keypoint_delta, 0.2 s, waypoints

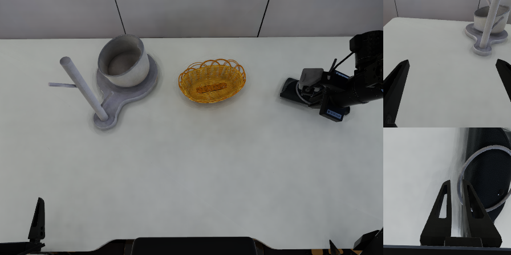R 300 603 335, -27 92 29, 31 -21 93, 15. L -337 544 76, -4 1 100, 100 -5 4, 97. Camera 670, 0 91 40, 100 0 0

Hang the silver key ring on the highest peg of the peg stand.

R502508503501502494504501503
